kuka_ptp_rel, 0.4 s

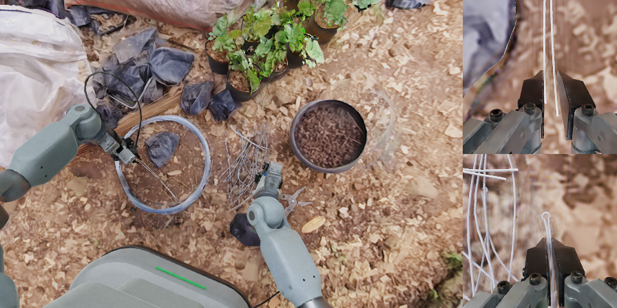R joints -47 59 -30 80 67 -22 38, 454 -143 16, 51 5 -86, 10 -100 0, 5. L joints 46 -46 14 -56 22 -30 59, 307 319 -15, -16 -39 -91, -93 37 0, 11. Camera 320 -53 1190, 11 5 -99, 37 -93 0

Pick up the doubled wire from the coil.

R: PTP_REL {A1 -0.78, A2 0.87, A3 -1.54, A4 -3.44, A5 -9.64, A6 15.10, A7 -3.75}
R: GRIP(0.0)
L: PTP_REL {A1 2.65, A2 6.54, A3 -2.60, A4 -11.48, A5 -5.85, A6 5.58, A7 4.41}
L: GRIP(0.0)
